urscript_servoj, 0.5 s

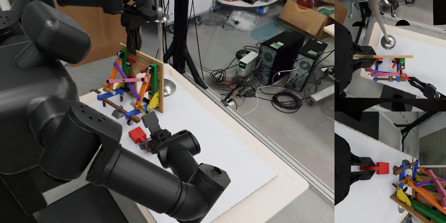R joints -51 -40 93 -103 -37 20 20, 316 77 25, -2 71 -70, 100 3 0, 14. L joints -103 68 -99 -106 7 56 -88, 452 364 273, -2 -1 -100, -96 -29 3, 11. Camera -52 -630 977, 40 59 -70, 83 -56 0
servoj([-0.8891, -0.6895, 1.6255, -1.7953, -0.6417, 0.3538, 0.3484]) # right
rq_move(221) # right
servoj([-1.7967, 1.1806, -1.7333, -1.8422, 0.1149, 0.9828, -1.5327]) # left
rq_move(228) # left

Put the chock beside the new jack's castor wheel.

servoj([-0.8888, -0.6664, 1.6214, -1.7738, -0.6445, 0.3555, 0.3526]) # right
rq_move(255) # right
servoj([-1.8323, 1.1688, -1.7755, -1.8223, 0.1428, 0.9707, -1.5183]) # left
rq_move(255) # left
